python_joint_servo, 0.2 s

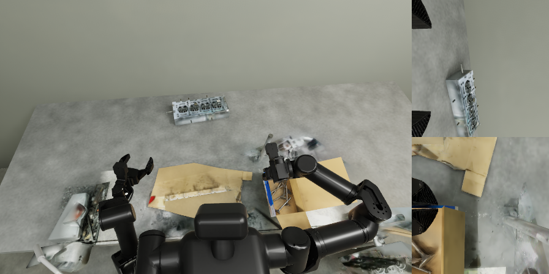R joints 113 -101 -116 -127 -154 45 -77, 363 -267 151, 26 1 -96, 6 -100 1, 3. L joints 2 18 33 -146 21 69 -29, 482 345 253, 94 -22 -27, -23 -97 0, 105. Camera -95 35 1244, 55 -1 -83, -6 -100 -3
right.servo_j([1.974, -1.770, -2.025, -2.218, -2.694, 0.778, -1.339])
right.gripper.move(0.003)
left.servo_j([0.027, 0.320, 0.578, -2.545, 0.358, 1.213, -0.508])
left.gripper.move(0.105)

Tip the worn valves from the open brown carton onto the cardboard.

right.servo_j([1.784, -1.864, -1.872, -2.334, -2.675, 0.632, -1.364])
right.gripper.move(0.000)
